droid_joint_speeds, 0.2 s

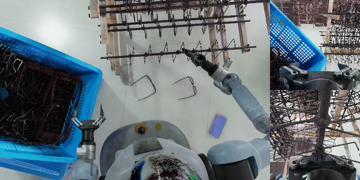R joints -60 36 -1 69 120 -31 -46, 489 -305 468, 75 66 -2, -2 -1 -100, 9. L joints 122 -77 -35 -134 -10 -6 3, 302 205 558, 95 -16 -27, -17 -99 0, 104. Camera 171 21 1525, 15 -3 -99, -21 -98 0

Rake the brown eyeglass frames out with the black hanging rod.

[0.04, 0.04, -0.03, -0.09, -0.05, -0.01, -0.04, 1.00, 0.00, 0.00, 0.00, 0.00, 0.00, 0.00, 0.00, 0.00]
